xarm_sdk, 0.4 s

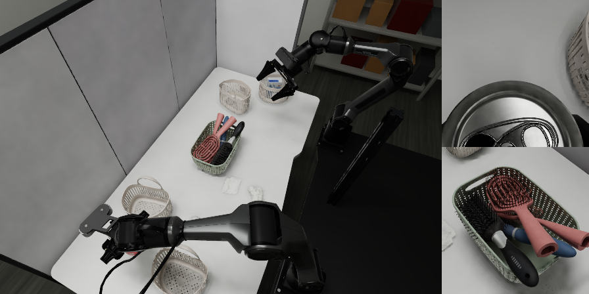R 288 -185 292, 59 59 -56, 75 -65 11, 100. L 479 441 189, 50 -9 -86, -16 -99 1, 54. Camera 137 558 897, 25 -56 -79, -91 -41 0
right.set_servo_cartesian([287.9, -184.8, 291.8, 169.1, -55.5, 58.1])
right.set_gripper_position(850)
left.set_servo_cartesian([479.2, 441.3, 188.6, 179.7, -30.7, -9.1])
left.set_gripper_position(463)

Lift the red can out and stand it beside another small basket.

right.set_servo_cartesian([287.8, -184.8, 291.7, 169.2, -55.5, 58.0])
left.set_servo_cartesian([506.2, 434.9, 147.1, 180.6, -31.7, -9.0])
left.set_gripper_position(423)
